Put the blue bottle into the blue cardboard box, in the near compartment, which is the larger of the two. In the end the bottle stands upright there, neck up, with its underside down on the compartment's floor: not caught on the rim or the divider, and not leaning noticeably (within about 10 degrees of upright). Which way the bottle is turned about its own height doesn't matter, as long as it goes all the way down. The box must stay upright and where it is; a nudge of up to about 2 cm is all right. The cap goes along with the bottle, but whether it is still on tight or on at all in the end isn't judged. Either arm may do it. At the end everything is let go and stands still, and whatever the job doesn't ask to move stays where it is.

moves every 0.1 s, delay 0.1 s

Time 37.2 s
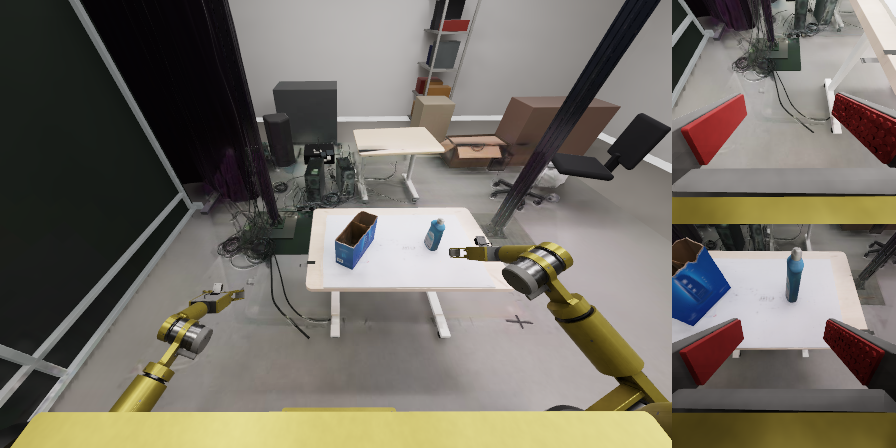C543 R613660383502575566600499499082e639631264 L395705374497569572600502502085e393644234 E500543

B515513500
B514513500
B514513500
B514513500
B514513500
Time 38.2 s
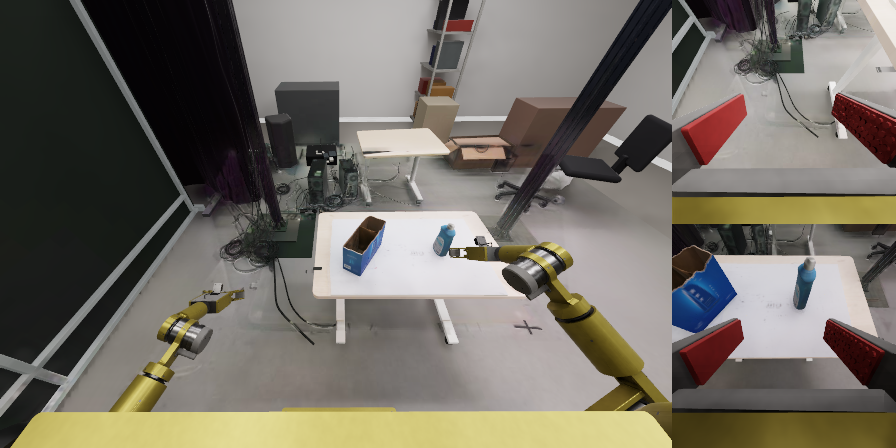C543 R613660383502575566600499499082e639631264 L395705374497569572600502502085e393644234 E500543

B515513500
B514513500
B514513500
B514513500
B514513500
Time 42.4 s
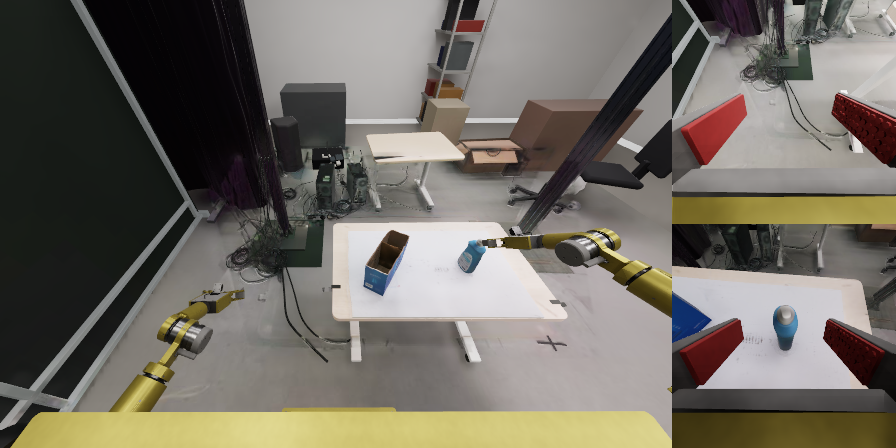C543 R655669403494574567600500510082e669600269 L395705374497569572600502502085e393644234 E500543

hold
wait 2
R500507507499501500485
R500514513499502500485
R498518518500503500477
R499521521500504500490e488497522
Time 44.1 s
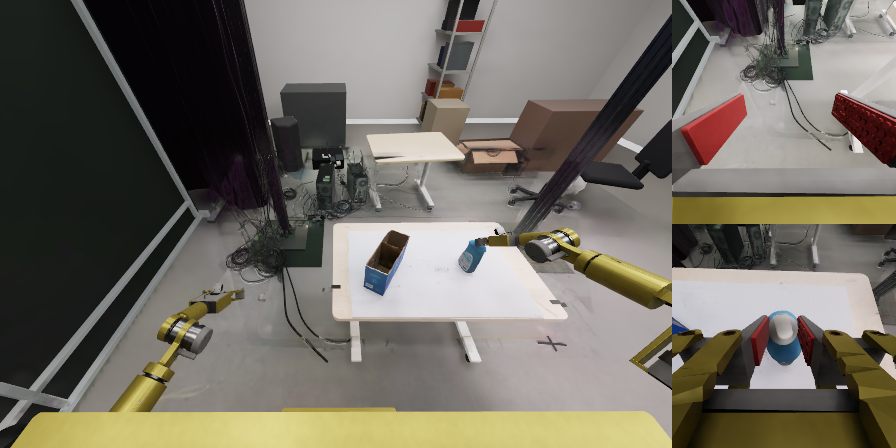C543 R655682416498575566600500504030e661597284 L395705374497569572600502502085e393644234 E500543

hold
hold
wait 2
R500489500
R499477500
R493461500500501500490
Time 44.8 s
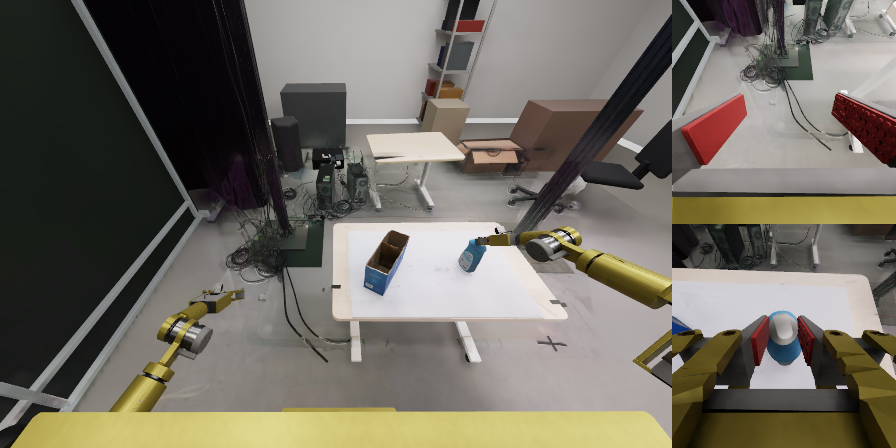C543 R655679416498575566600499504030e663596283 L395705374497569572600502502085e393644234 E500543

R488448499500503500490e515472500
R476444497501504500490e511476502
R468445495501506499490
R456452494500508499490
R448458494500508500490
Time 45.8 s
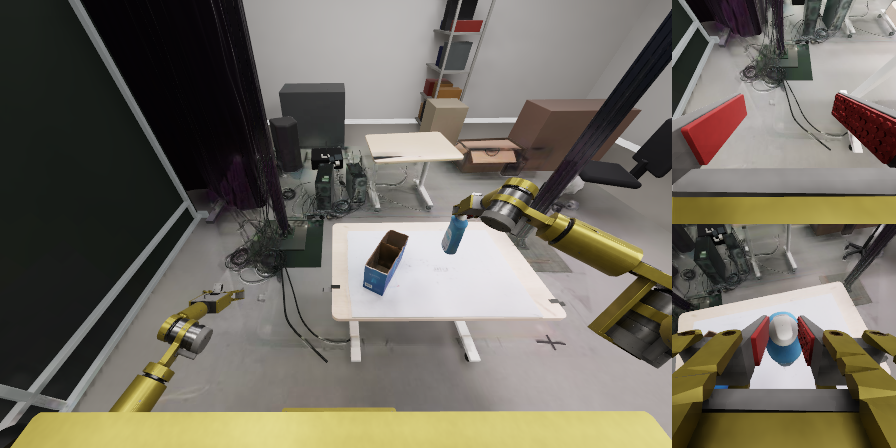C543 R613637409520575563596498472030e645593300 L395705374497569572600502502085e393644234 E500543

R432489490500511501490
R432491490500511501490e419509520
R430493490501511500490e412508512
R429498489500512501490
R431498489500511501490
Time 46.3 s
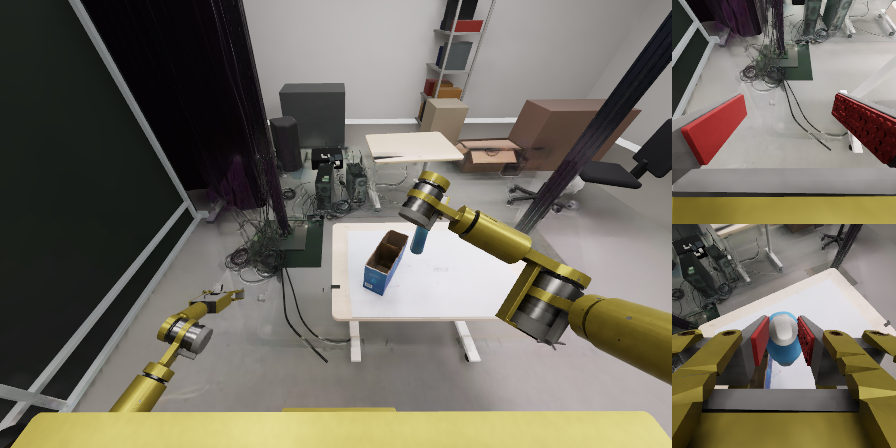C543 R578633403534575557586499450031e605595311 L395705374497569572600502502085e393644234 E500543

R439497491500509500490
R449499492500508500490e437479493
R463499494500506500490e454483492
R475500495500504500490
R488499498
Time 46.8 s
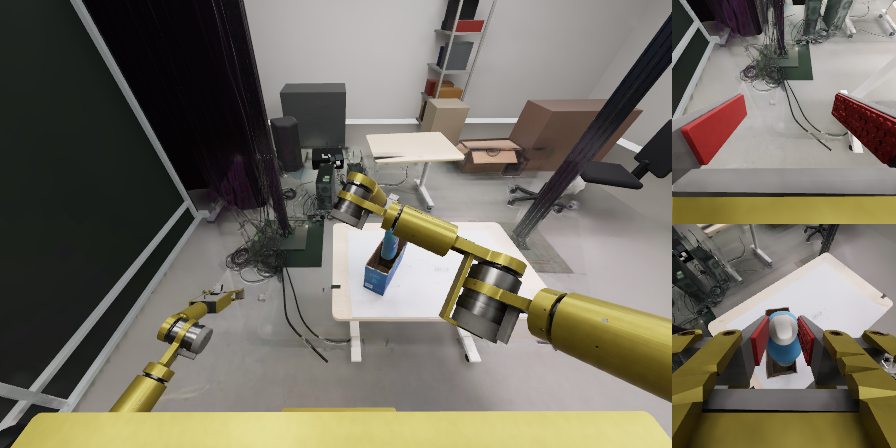C543 R551633399542575551577499437031e574586311 L395705374497569572600502502085e393644234 E500543

R498498500
hold
hold
hold
R502509501
R503519502
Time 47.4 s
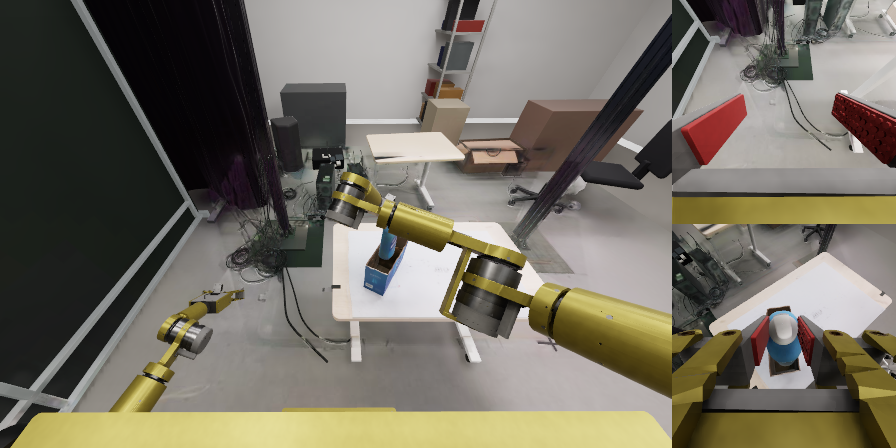C543 R550633399543574551577500436031e572583311 L395705374497569572600502502085e393644234 E500543

R503532502
R502542501
R502546499e497524490
R501546499e496521490
R500548498
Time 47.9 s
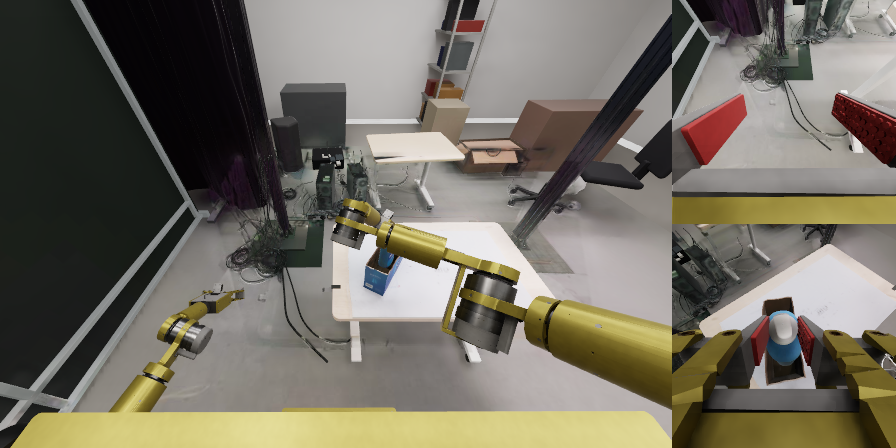C543 R551652400543574551577500436031e572591308 L395705374497569572600502502085e393644234 E500543

R501546499
R501541499
R501537500
R501527500
R500521499 L501502501
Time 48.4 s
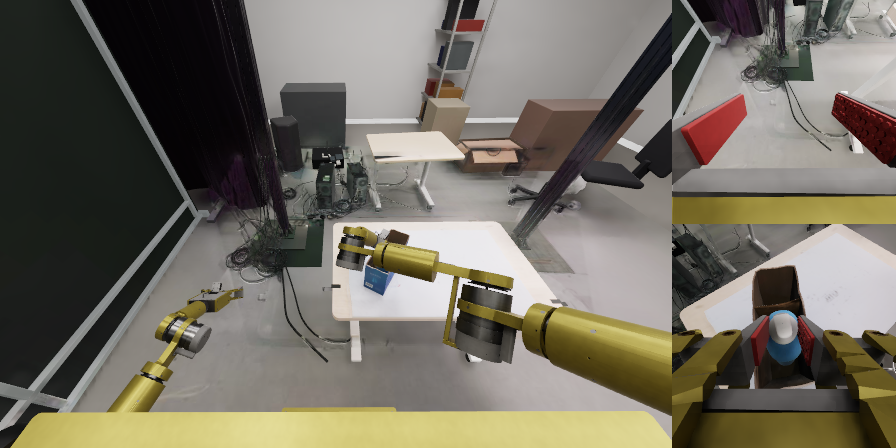C543 R551672400543574551577500436031e571593307 L394702374497569573600502503085e393644234 E500543

R500515500e500508498 Le499505500
R500512501e500507499 L500497500e499505500
R500506501e500500498 L500494499e500496500
R500502500e500495498 L500492499e500489499
Re500493498 L500491499e500487499
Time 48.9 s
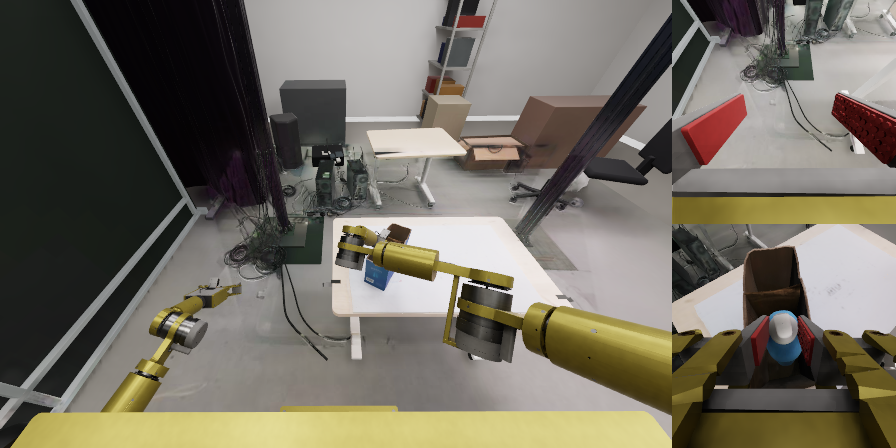C543 R552670400544574551576499435031e571593307 L394696374497569573600502503085e392644234 E500543

Re500493498 L500493499e501488499
Re500492498 L500496500e501488499
Re500493498 L500498500e501488499
Re500493498 Le501488498
R500500500500500500523
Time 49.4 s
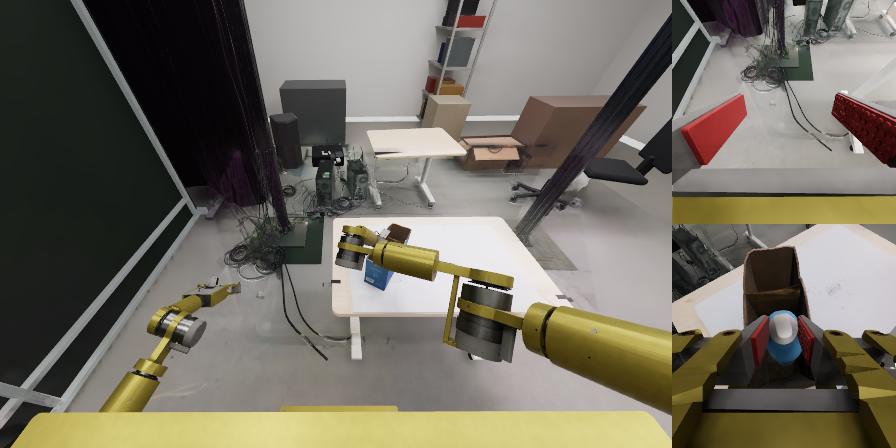C543 R552670400544574551576499435031e571593307 L394695374497569573600502502085e392644235 E500543

R500500500500500500522
R500500500500500500521
R500500500500500500508
hold
hold
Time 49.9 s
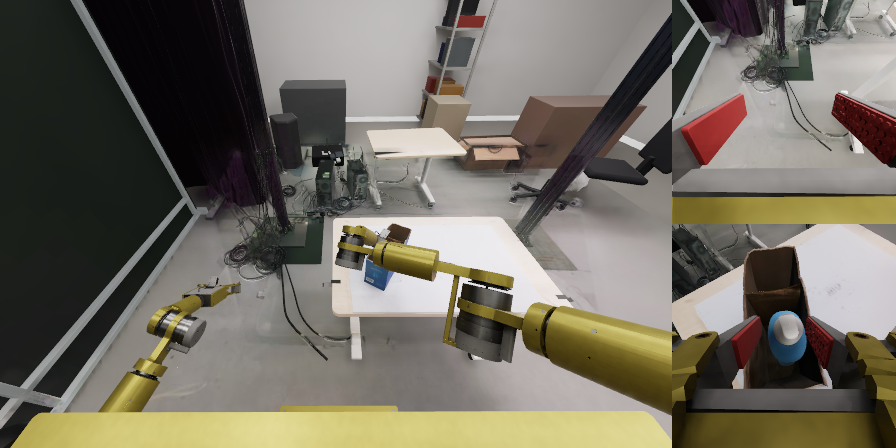C543 R552670400544574551576499435050e571593307 L394695374497569573600502502085e391644235 E500543

hold
R496492496500500501516
R493483492500500501516
R490477487500500500520
R486472483500500500513e497503497
R484473482500500500515e495499498
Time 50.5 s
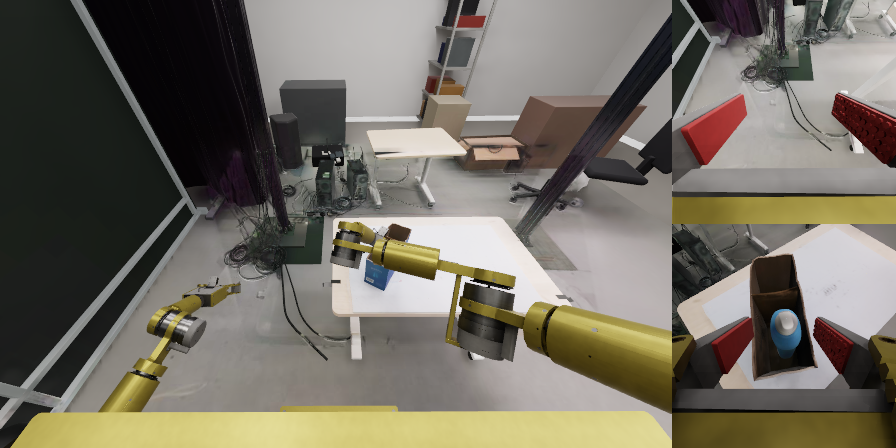C543 R548662395543574551576500435068e572593307 L394695374497569573600502502085e391644235 E500543

R482476481500500501510
R487480487501499500510
R490487490500500500506
R495494495500500500505 Le498520504
R498500500e500508503 Le499515503
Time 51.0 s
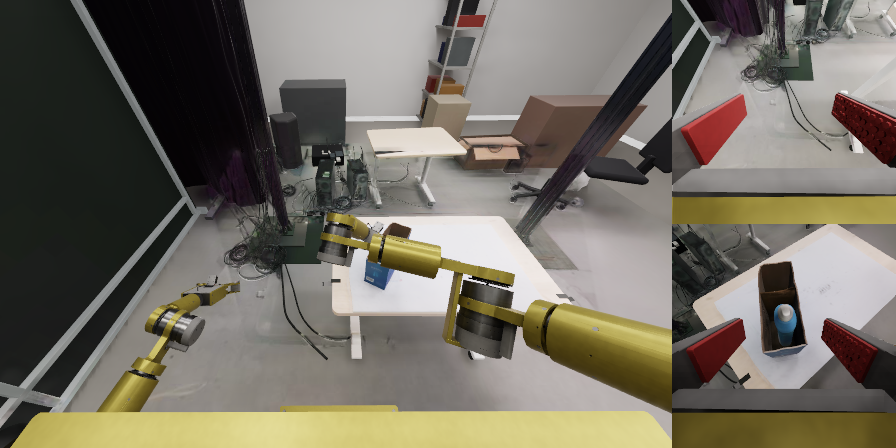C543 R541649387542575551577501436080e570590308 L394692374497569572600502503085e391643235 E500543

R499502501
L500496499
L500494499
L500496500
L500498500
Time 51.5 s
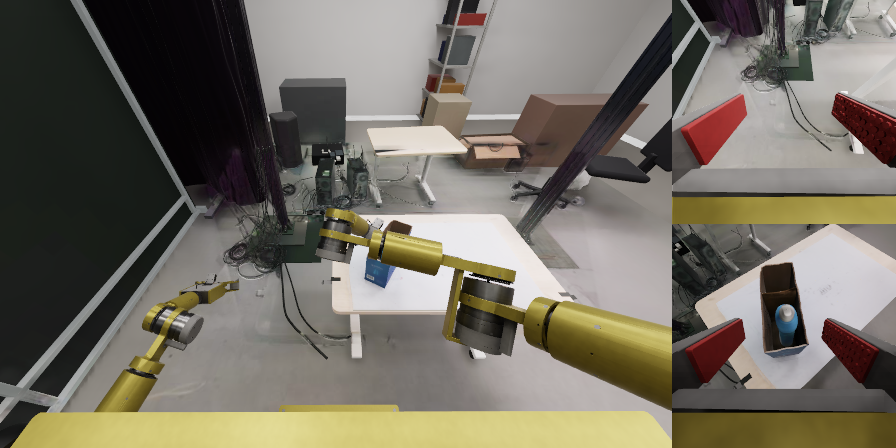C543 R541647387542575551577501436080e570590308 L394690374497569573600502503085e391644235 E500543

hold
hold
hold
hold
hold
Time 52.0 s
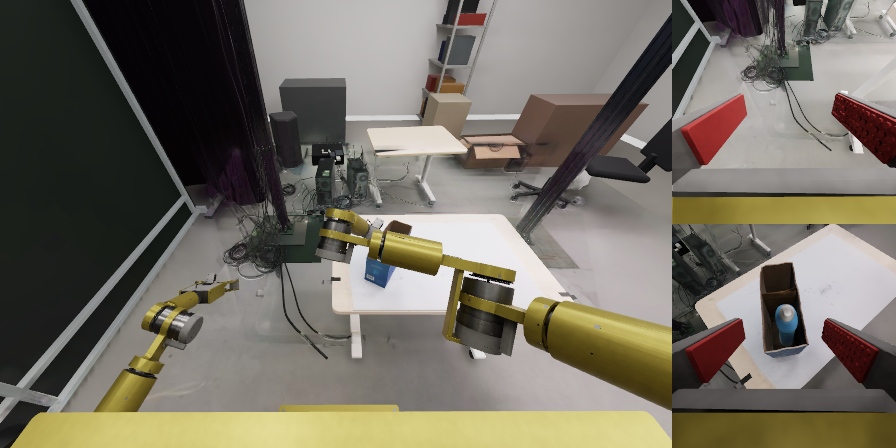C543 R541647387542575551577501436080e570590308 L394690374497569573600502503085e391644236 E500543

hold
hold
hold
hold
hold
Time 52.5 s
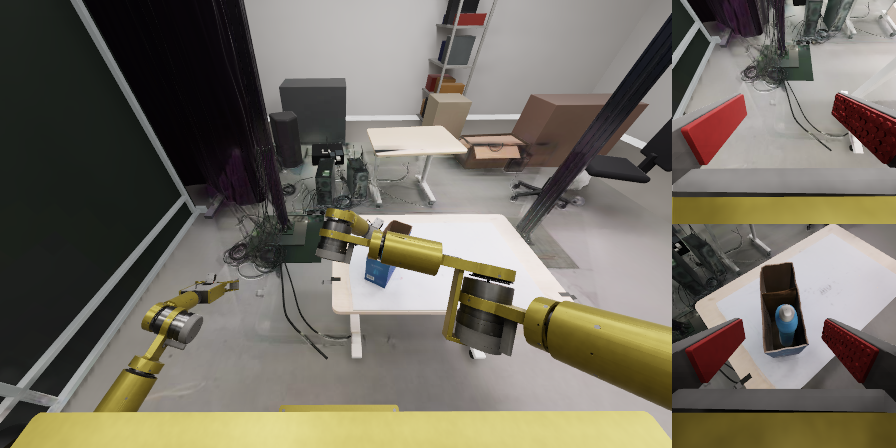C543 R541647387542575551577501436080e570590308 L394690374497569573600502503085e391644236 E500543

hold
hold
hold
hold
hold
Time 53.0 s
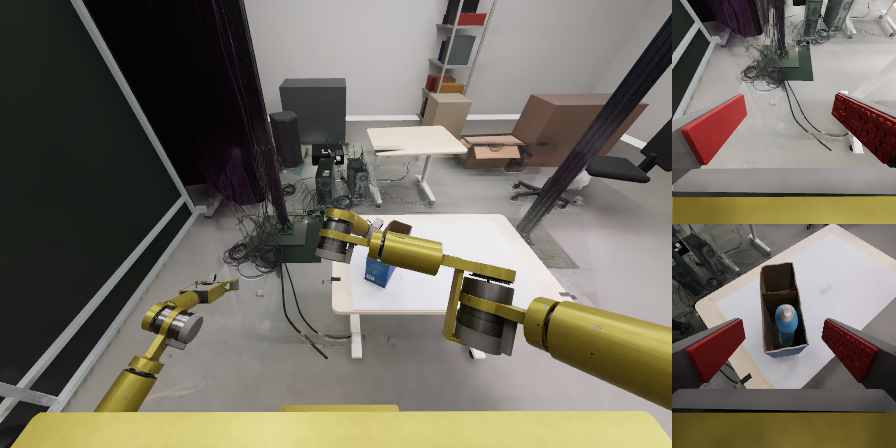C543 R541647387542575551577501436080e570590308 L394690374497569573600502503085e391644236 E500543

done
